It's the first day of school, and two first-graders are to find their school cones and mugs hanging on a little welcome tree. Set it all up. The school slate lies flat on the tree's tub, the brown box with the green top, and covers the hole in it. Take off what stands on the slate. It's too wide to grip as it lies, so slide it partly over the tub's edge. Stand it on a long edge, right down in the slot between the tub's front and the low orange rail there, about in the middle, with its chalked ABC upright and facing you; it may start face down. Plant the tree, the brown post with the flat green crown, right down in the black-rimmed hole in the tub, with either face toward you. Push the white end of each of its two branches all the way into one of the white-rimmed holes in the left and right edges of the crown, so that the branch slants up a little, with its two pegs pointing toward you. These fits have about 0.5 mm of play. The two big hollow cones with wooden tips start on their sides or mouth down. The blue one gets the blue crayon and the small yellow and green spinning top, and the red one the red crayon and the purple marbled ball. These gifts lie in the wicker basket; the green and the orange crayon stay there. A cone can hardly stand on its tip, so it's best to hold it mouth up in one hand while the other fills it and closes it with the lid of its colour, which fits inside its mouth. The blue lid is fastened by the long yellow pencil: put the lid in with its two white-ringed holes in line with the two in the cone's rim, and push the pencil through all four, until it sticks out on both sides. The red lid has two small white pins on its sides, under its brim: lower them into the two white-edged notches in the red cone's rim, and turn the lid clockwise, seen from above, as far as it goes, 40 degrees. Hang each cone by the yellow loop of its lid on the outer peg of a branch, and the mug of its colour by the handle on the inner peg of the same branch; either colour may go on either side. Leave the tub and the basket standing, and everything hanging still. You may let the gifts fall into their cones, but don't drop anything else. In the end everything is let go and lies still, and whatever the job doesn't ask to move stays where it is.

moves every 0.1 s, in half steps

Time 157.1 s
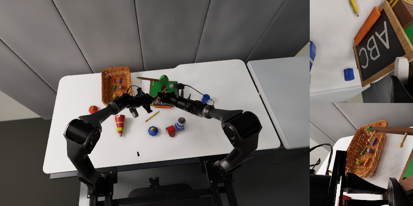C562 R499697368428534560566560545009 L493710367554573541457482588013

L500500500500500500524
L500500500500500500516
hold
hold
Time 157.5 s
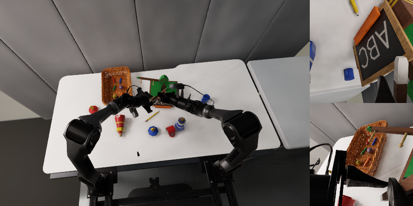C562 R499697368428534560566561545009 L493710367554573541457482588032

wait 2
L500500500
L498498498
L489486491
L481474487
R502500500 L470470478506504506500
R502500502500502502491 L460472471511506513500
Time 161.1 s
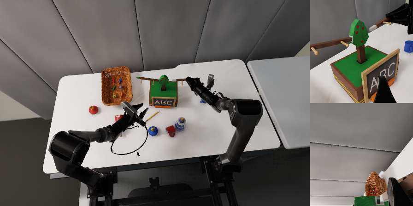C562 R539699396443514581521598497009 L484698352564522574575505434032

hold
hold
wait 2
R494500500
R488500499500500498491
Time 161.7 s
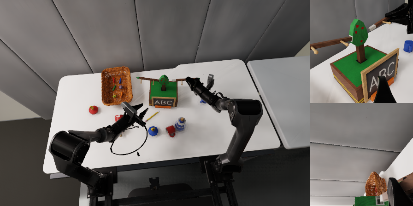C562 R539699396443514581521598497009 L484698352564522573574505433032

R484502501
R482502501500498496491
R488504501
R492506501498500494491
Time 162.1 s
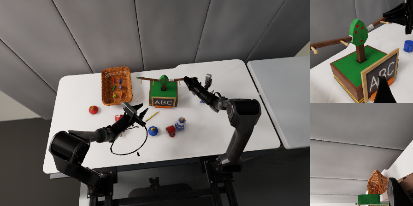C562 R536698396442513580520598498009 L484698352564522573574505433032

R496508502498502494491
R498508502498502494491
R500506502
R502506500
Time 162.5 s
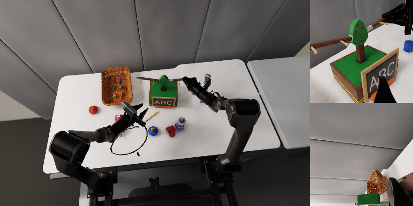C562 R535698396442514581521598498009 L484698352564522573574505433032

R504506500
R504506500
R502506500
hold
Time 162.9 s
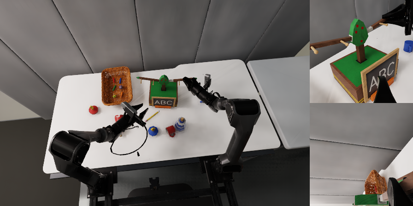C562 R535699396443515581523597497009 L484698352564522573574505433032

hold
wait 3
R496498500
R492500499
R490500501
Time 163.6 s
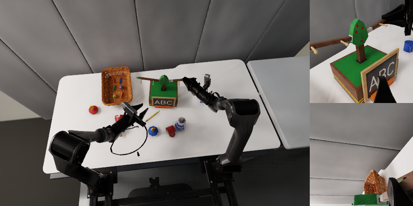C562 R534699396443516581523597497009 L484698352564522573574505433032

R488500501
R486502501
R488502501
R488504503
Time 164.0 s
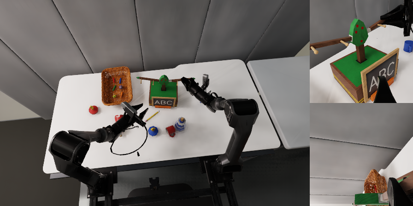C562 R532699396443516581523597497009 L484698352564522573574505433032

R486504503
R484504503
R484504503
R482504503
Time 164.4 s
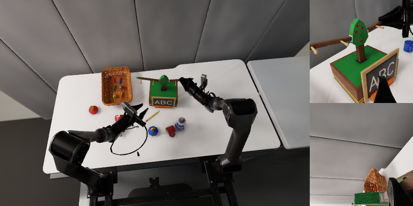C562 R530700396443516581523597497009 L484698352564522573574505433032

R486504503
R488504503
R490504503
R492504503
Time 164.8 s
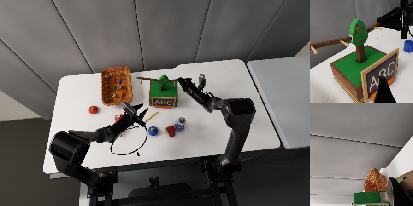C562 R528700396443516581523597497009 L484698352564522573574505433032

R496502502
R496502502
R496502502
R496502502
R496502500
R496502500
hold
hold
R500500500
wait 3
R500500500500500500521
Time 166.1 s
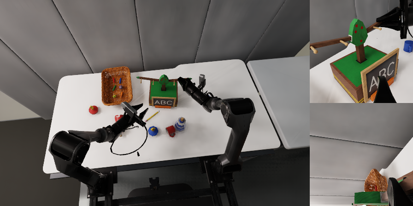C562 R528700397444516581523597497012 L484698352564522573574505433032

R500500500500500500521
R500500500500500500515
hold
R504498500
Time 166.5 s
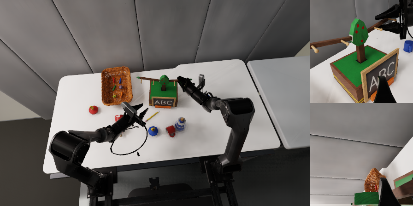C562 R528701397443516581523597497029 L484698352564522573574505433032

R504498500
hold
R504498498
R504498496
R511498485
R520496475
R527490456500500496500
R529482440503498490500
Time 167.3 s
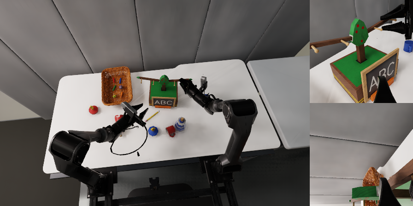C562 R531701392444518581524597495029 L484698352564522573574505433032

R531474428510494475540
R532470424515492459540
R550468444525492438540
R567472465530494422525
